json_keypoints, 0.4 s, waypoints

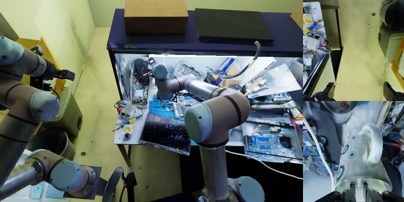R 705 48 142, 68 10 -72, -15 99 0, 16. L 372 456 414, 46 2 -89, -2 100 1, 87. Camera -85 32 992, 54 3 -84, 8 -100 2
{"right": {"points": [623.6, 35.7, 228.6, 708.1, 29.8, 141.7, 702.7, 65.8, 141.6]}, "left": {"points": [316.6, 453.9, 520.3, 370.6, 509.8, 414.3, 372.5, 402.4, 413.0]}}

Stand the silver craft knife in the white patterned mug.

{"right": {"points": [518.3, -10.1, 276.3, 634.2, -20.4, 236.1, 625.9, 34.2, 236.1]}}
